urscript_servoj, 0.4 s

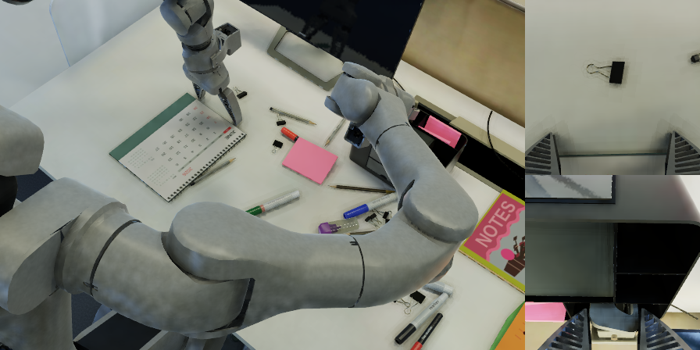R joints -5 -51 -85 -92 -71 14 55, 726 -258 113, 70 -15 -70, 19 98 -2, 48. L joints -23 15 135 -56 -146 44 20, 602 131 15, 16 -4 -99, -22 -97 0, 109. Camera -159 -395 1074, 50 27 -82, 48 -88 1
servoj([-0.0944, -0.8850, -1.4757, -1.6077, -1.2438, 0.2488, 0.9557]) # right
rq_move(153) # right
servoj([-0.4091, 0.2549, 2.3606, -0.9845, -2.5471, 0.7652, 0.3560]) # left
rq_move(24) # left

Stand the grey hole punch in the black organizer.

servoj([-0.0988, -0.8831, -1.4825, -1.6028, -1.2525, 0.2462, 0.9515]) # right
rq_move(186) # right
rq_move(20) # left
